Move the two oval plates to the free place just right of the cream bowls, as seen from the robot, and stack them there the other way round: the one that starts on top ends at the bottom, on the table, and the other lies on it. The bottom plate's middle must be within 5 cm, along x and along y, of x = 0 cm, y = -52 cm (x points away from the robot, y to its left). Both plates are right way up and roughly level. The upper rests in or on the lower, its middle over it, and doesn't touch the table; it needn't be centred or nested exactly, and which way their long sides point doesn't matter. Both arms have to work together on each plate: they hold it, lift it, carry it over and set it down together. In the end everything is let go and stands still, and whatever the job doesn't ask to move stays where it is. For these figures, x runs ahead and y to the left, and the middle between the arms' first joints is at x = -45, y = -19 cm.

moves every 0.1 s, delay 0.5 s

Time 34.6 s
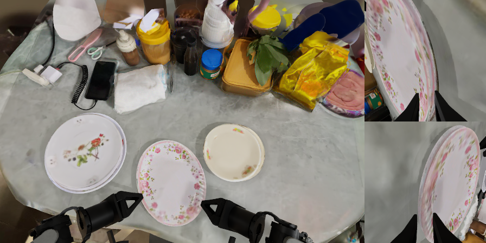C571 R515650242431566528439425526018e634606154 L469650247567567531439574473018e381586138

R499500501500499500482 L501500501500500499482
R500500501500499500482 L501500500500500499482
R499499502500500500494 L502498500500500499495
R499500501500500500495 L501498500
R499500500500500500495
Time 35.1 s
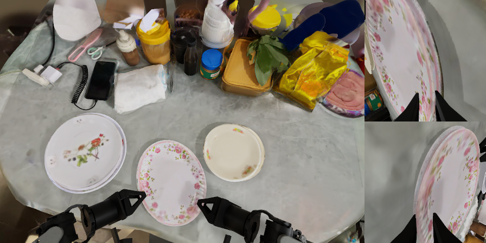C571 R512651243431566528439425526018e632607155 L471651248567567531439574473018e382588139

R498495500 L501494500
R496490500 L500490499
R496489499 L501489498
R496489499 L501489498
R497494498 L501493498
R498497498 L502497498
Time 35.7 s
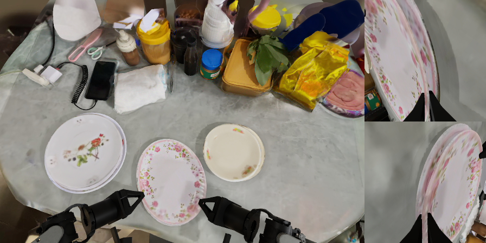C571 R513651243431567528438426527006e631607156 L470652248567568531438574472005e382588139

R498499498 L503498499
R498499498 L503498499
R498499498 L502498498
R498499499 L502499498
R499499499 L503498499
